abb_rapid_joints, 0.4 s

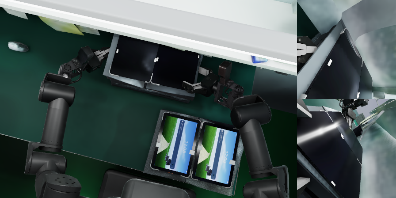R joints -39 -28 38 -77 -48 32 38, 560 -32 167, 33 89 -32, 80 -44 -40, 107. L joints -16 28 2 -82 2 12 -48, 585 308 153, 74 -55 -39, -64 -74 -19, 0. Camera 137 24 1300, 24 6 -97, 25 -97 0
T_ROB_R: MoveAbsJ [-38.5,-27.7,37.8,-77.0,-47.6,32.3,38.0], vmax, fine, tool0;
T_ROB_R: g_MoveTo 106.6;
T_ROB_L: MoveAbsJ [-15.6,28.3,2.1,-81.6,2.0,12.3,-48.3], vmax, fine, tool0;
T_ROB_L: g_MoveTo 0.0;

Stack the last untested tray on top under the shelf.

T_ROB_R: MoveAbsJ [-39.9,-25.4,39.2,-71.1,-46.1,29.2,41.1], vmax, fine, tool0;
T_ROB_L: MoveAbsJ [-18.2,26.7,-0.1,-75.8,1.2,8.6,-47.9], vmax, fine, tool0;
